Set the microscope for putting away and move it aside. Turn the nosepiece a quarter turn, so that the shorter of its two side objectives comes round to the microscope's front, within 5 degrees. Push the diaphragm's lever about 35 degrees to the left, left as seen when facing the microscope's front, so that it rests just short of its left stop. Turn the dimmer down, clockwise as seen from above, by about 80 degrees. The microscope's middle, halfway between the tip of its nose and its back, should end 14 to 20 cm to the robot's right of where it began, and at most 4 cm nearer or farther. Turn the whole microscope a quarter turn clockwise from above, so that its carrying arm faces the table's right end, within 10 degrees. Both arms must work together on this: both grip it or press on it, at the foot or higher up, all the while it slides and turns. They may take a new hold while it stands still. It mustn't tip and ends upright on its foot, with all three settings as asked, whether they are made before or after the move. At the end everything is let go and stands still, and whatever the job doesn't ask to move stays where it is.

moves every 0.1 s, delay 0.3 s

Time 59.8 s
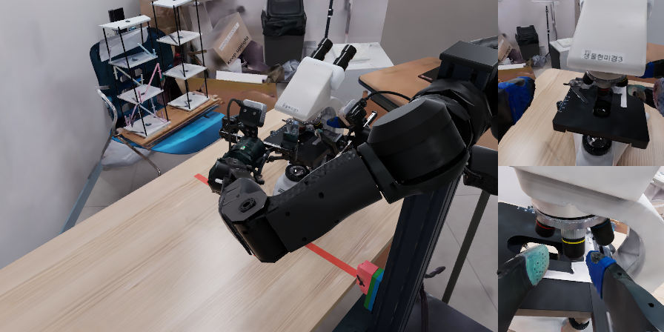C537 R542634462433517572564465568033e627623405 L514618445544491589590499456093e504603350

R497501501
R498501500
hold
hold
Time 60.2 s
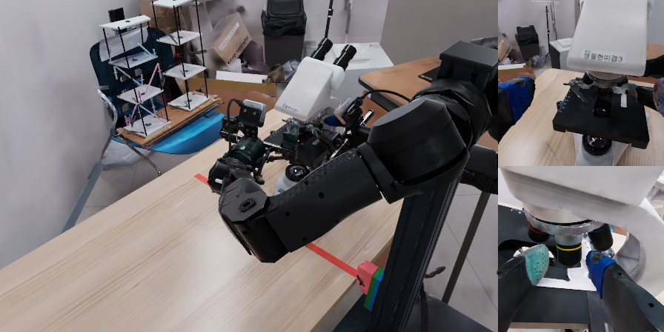C537 R541635465433516572565465568033e626624408 L514618445544491589590499456093e504603350

R499500501500500500492
R500500502500500500492
R500500502500500500495
hold
hold
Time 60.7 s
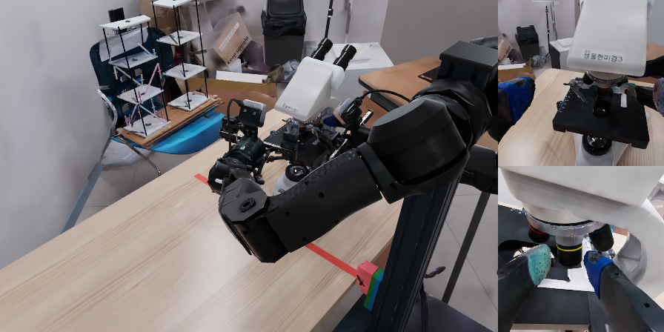C537 R540635465433516572564465568028e626624408 L514618445544491589590499456093e504603350

hold
R501499502
R502498503
R502498502
R501499501
R501500500
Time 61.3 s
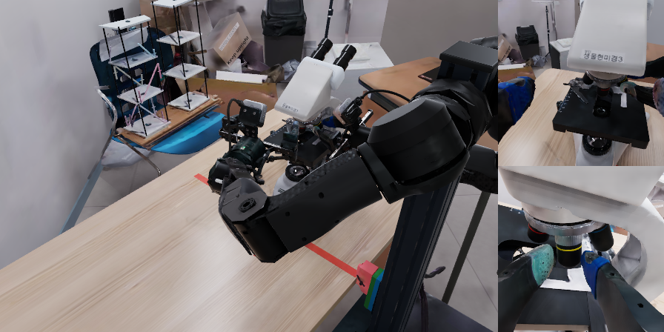C537 R540635465433516572564465568026e626624408 L514618445544491589590499456093e504603350

hold
R501500501
R502500502
R503499502
R503499502
R501498502
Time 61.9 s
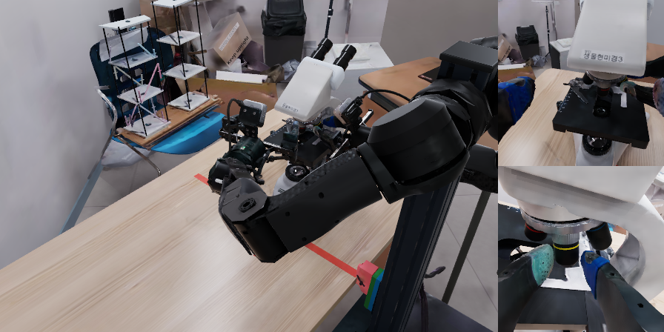C537 R541635466433517572564465568026e626624409 L514618445544491589590499456093e504603350

R501499501
R501499501
hold
R501499501500500500510
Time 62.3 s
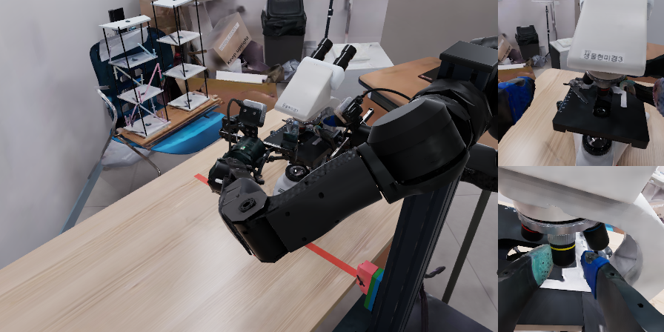C537 R541635467433517572564465568026e627624409 L514618445544492589590499456093e504603350

R502499501500500500510
R501499500500500500506
hold
hold
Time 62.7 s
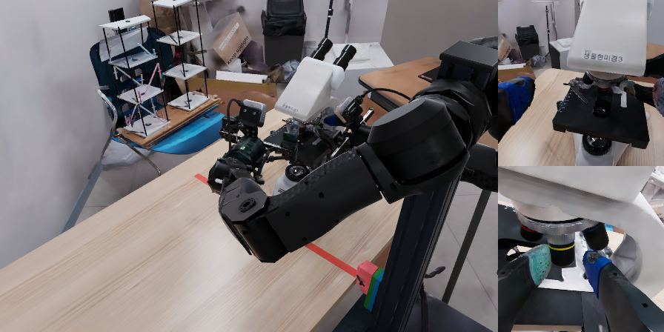C537 R541635467433517572564465568029e627624409 L514618445544492589590499456093e504603350

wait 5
R500500500500500500487
R500500500500500500487
R500500500500500500493
hold
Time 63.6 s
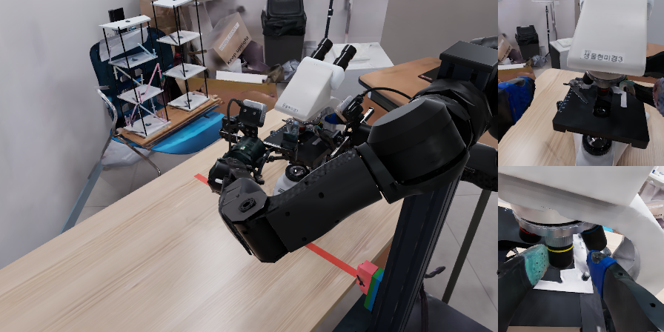C537 R541635467433517572564465568032e627624409 L514618445544492589590499456093e504603350

R501500501
hold
hold
hold
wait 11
